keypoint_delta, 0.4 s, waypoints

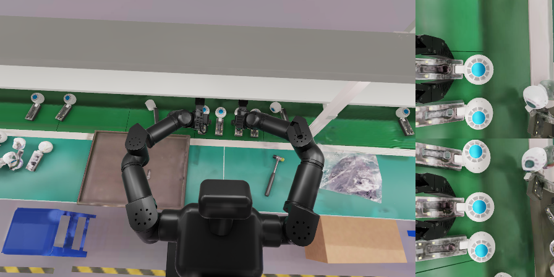R 195 1252 614, 3 94 34, 99 0 -10, 43. L -17 1253 625, 4 94 34, 99 0 -10, 43. Camera 1276, 1 92 39, 100 -1 0

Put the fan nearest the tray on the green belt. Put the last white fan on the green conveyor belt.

R499505500514499498487499501 L501506499485499501513499498
